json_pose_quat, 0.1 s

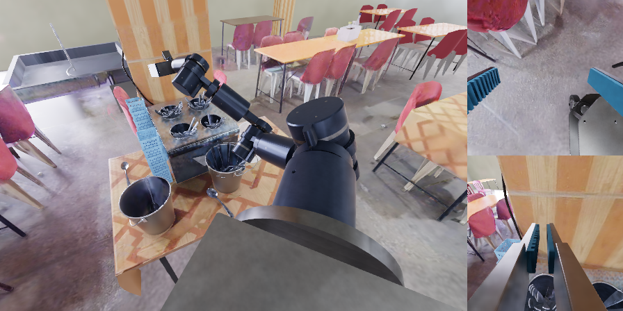R 729 -730 473, 87 -40 -28, -42 -91 -4, 8. L 334 420 35, 53 0 -85, 0 -100 0, 92. Base. Head -67 42. Camera 104 -71 765, 31 -67 -67, -91 -41 -1
{"right": {"position": [0.729, -0.730, 0.473], "rotation": [0.116, 0.778, -0.184, 0.589], "gripper": 0.008}, "left": {"position": [0.334, 0.420, 0.035], "rotation": [0.001, -0.961, 0.001, -0.276], "gripper": 0.092}, "base": [0.000, 0.000, 0.000], "head": [-1.162, 0.732]}

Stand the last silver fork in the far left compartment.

{"right": {"position": [0.724, -0.725, 0.478], "rotation": [0.115, 0.777, -0.182, 0.591], "gripper": 0.049}, "left": {"position": [0.335, 0.420, 0.035]}}
